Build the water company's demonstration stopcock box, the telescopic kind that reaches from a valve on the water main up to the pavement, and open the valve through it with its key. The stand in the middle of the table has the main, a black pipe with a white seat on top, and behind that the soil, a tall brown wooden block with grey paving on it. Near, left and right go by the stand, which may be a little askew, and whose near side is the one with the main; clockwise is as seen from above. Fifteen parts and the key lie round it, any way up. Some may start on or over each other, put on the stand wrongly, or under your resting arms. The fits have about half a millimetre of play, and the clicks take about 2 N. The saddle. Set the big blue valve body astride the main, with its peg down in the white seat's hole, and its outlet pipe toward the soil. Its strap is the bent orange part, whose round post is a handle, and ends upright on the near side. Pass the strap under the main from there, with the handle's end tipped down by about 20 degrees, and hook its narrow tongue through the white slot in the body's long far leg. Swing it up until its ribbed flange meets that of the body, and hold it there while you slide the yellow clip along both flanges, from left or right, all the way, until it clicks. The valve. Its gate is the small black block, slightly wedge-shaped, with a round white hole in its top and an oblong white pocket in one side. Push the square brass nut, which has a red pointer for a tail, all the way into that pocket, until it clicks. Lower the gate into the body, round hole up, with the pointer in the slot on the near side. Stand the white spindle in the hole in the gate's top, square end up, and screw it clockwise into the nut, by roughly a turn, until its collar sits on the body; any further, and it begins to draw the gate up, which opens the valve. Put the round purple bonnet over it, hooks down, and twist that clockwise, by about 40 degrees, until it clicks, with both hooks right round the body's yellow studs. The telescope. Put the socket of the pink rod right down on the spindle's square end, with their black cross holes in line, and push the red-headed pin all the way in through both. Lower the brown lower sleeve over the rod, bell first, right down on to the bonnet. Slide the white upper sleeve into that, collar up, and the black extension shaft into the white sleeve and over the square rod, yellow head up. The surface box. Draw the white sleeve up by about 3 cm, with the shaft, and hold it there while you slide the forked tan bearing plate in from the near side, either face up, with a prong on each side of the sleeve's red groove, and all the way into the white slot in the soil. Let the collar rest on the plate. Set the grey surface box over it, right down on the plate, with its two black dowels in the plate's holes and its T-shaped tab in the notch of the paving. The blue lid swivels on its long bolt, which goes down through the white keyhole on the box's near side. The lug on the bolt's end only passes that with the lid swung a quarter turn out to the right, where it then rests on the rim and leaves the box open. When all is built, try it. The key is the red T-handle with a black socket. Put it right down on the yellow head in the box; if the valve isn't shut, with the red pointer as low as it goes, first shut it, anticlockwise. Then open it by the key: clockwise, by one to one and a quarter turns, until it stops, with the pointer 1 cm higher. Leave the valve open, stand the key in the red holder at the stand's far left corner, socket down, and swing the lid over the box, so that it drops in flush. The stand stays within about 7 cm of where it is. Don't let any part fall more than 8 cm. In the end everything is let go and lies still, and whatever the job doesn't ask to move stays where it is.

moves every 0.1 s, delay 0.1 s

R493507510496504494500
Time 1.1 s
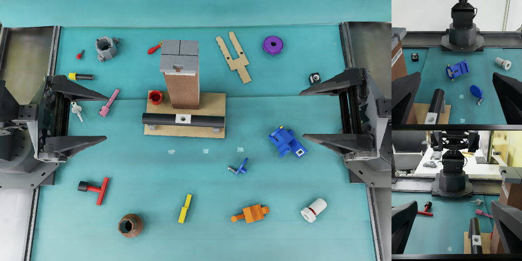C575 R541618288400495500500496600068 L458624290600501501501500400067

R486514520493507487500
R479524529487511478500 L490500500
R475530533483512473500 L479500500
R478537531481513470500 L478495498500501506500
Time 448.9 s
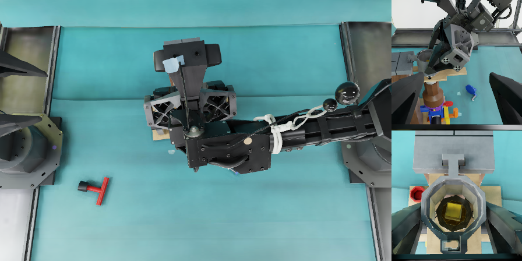C575 R493634308491570570599501512049 L445595289599513499499500400061

R499507500
R499509499
R499508500
R499509499
R499508499
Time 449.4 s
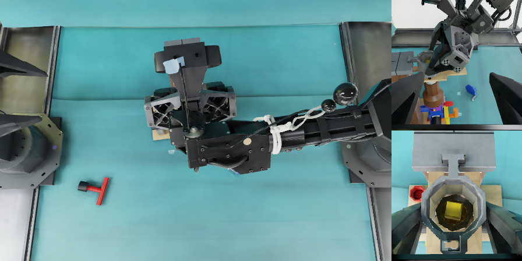C575 R493635308491571570599501512049 L445595289599513499499500400061

R499509499
R499509500
R499509499
R499505500
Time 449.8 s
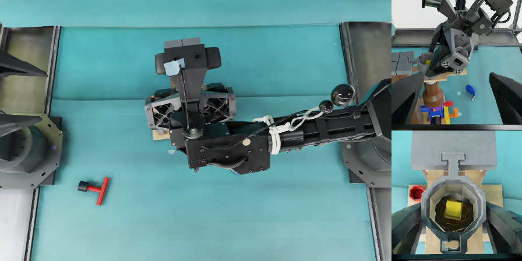C575 R493636308491571570599501512049 L445595289599513499499500400061

R500501500
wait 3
R500502499
hold
hold
R500502500
hold
R500502500
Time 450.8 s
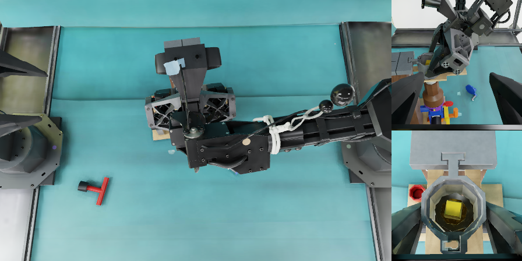C575 R493636308491571570599501512049 L445595289599513499499500400061

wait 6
R500501500500500500518
R499501500501500500518
R500501500500500500515
hold
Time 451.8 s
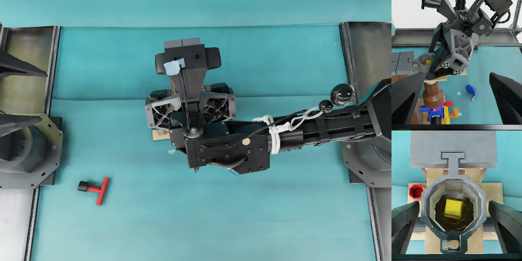C575 R493636308491571570599501512065 L445595289599513499499500400061

hold
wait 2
R501488490
R503478480
R506463470501496499500
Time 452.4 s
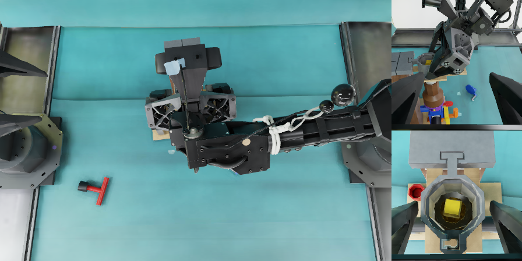C575 R494635307492571570599501511066 L445595289599513499499500400061

R507455465501492496500
R511463484503480489489
R515475504504470483489
R518485517506465481482
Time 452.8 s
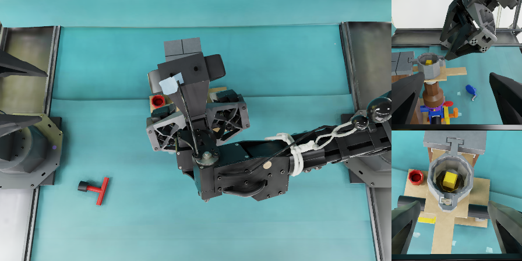C575 R496623298488571570595489528059 L445595289599513499499500400061

R519489520507465481487
R519497516508465480481
R518502512509464480487
R517506508509464480493
